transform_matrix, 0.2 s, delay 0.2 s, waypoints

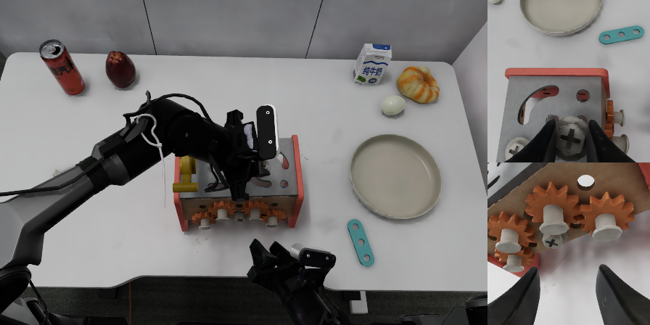R 159 -62 116, 77 42 -48, 6 -80 -60, 39. L 273 -43 237, 13 -57 -81, -99 -10 -9, 20. Camera -2 -5 851, 41 -1 -91, 3 -100 3
right matrix: 0.635 0.059 0.770 0.159 -0.433 -0.799 0.418 -0.062 0.640 -0.599 -0.481 0.116; gripper: 0.039
left matrix: 0.030 -0.991 0.134 0.273 -0.816 -0.102 -0.570 -0.043 0.578 -0.092 -0.811 0.237; gripper: 0.020

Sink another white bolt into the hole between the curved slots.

right matrix: 0.625 0.054 0.779 0.159 -0.436 -0.803 0.406 -0.062 0.648 -0.593 -0.478 0.117; gripper: 0.038
left matrix: 0.092 -0.983 0.158 0.295 -0.793 -0.168 -0.586 -0.051 0.602 -0.071 -0.795 0.229; gripper: 0.000
